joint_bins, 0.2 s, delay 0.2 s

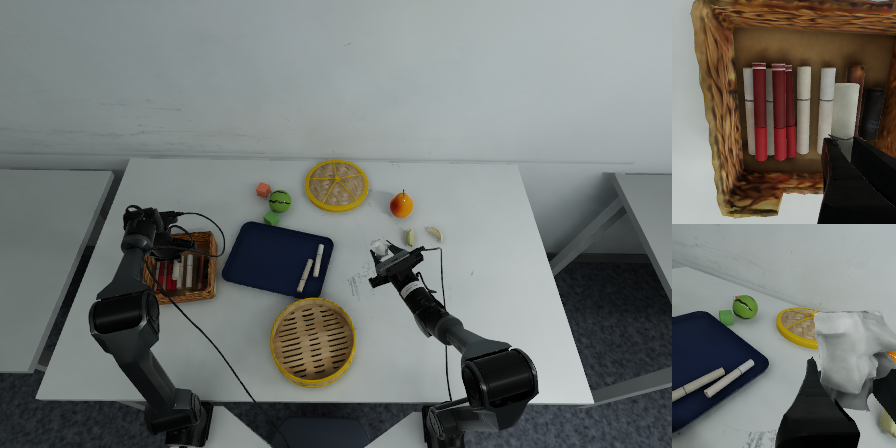R joints 14 87 -28 -16 -43 0, 376 -156 182, 87 43 -23, 47 -87 15, 43. L joints 15 109 -84 -1 63 6, 385 396 103, 10 2 -99, 15 -99 -1, 14. Camera -103 -31 1045, 54 -1 -84, 1 -100 2

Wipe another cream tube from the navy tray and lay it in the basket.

128 128 128 128 128 128 97 128 131 132 128 121 129 0
